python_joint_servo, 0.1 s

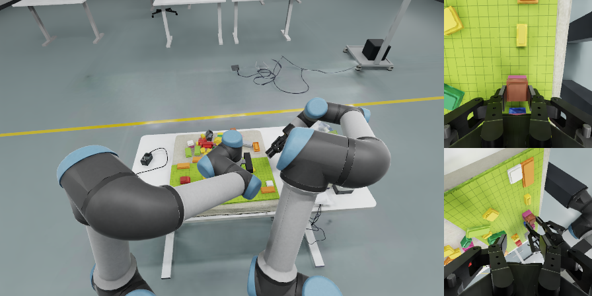R joints -206 -60 79 -63 -58 72, 565 -228 198, -33 74 -59, -82 10 57, 50. L joints -226 -73 108 -126 -90 44, 474 -49 107, 0 -1 -100, -100 -1 0, 29. Camera -100 12 946, 69 -2 -72, -6 -100 -3
right.servo_j([-3.588, -1.053, 1.379, -1.095, -1.018, 1.253])
right.gripper.move(0.050)
left.servo_j([-3.943, -1.273, 1.893, -2.194, -1.572, 0.759])
left.gripper.move(0.029)

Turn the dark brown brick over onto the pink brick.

right.servo_j([-3.515, -1.060, 1.358, -1.152, -1.081, 1.177])
left.servo_j([-3.941, -1.281, 1.887, -2.173, -1.572, 0.761])
left.gripper.move(0.050)
